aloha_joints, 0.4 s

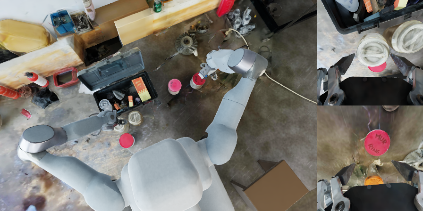R joints 46 44 -147 77 26 8 -26, 406 -541 183, 3 -12 -99, 96 27 0, 101. L joints -36 -56 116 -109 -146 17 -36, 336 172 189, 0 0 -100, -26 -96 0, 100. Camera 101 -19 1476, 18 -9 -98, -42 -91 0
[-0.631, -0.981, 2.029, -1.899, -2.542, 0.289, -0.625, 0.99, 0.798, 0.764, -2.558, 1.351, 0.456, 0.134, -0.446, 1.00]

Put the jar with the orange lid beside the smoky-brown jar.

[-0.666, -0.968, 2.027, -1.925, -2.558, 0.305, -0.639, 1.00, 0.722, 0.745, -2.535, 1.174, 0.367, 0.270, -0.437, 1.00]
